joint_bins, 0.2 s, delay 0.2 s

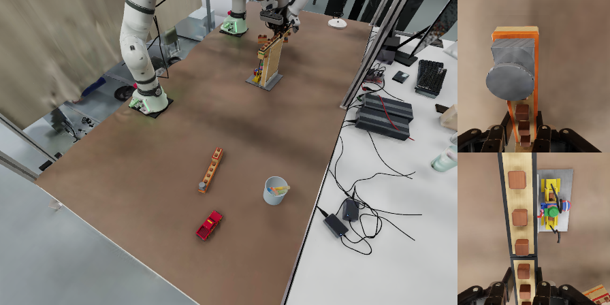R joints 50 29 -5 -83 15 124 135, 497 47 281, 3 28 -96, -100 10 0, 31. L joints 8 14 -18 -140 -9 128 -28, 357 421 57, -43 -14 -89, 42 -91 -6, 31. Camera 850 -1135 850, -29 50 -82, 87 49 -1

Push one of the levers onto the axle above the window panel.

128 128 128 128 128 128 128 1 119 119 125 127 155 128 104 0
